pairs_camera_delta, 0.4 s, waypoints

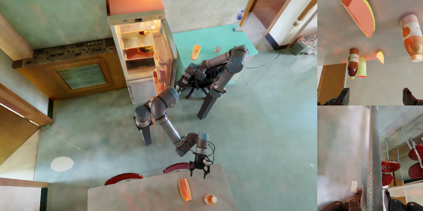R 167 -136 1658, -56 82 14, 76 57 -30, 40. L 280 518 1197, -15 99 -7, 99 14 -9, 88. Camera 1579, 0 -47 -88

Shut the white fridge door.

R: position x=-36 y=+8 z=-4 rotation rx=+0.0 ry=+2.3 rz=+4.2 grip=+1 | L: position x=-21 y=-4 z=-6 rotation rx=+0.4 ry=+0.0 rz=+0.4
